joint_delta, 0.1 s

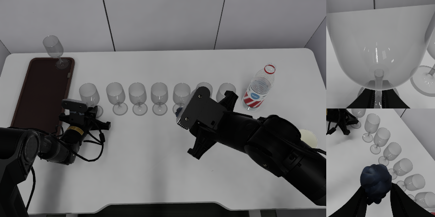R joints 46 74 -72 -8 51 -12, 260 -61 328, 54 43 -72, 79 -56 26, 24. L joints -8 119 -36 5 -50 0, 432 237 42, 86 -17 -48, -21 -98 -2, 7. Camera -4 1 866, 47 0 -88, 0 -100 0

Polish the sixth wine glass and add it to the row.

R501502498498502502476 L486552471462448495493
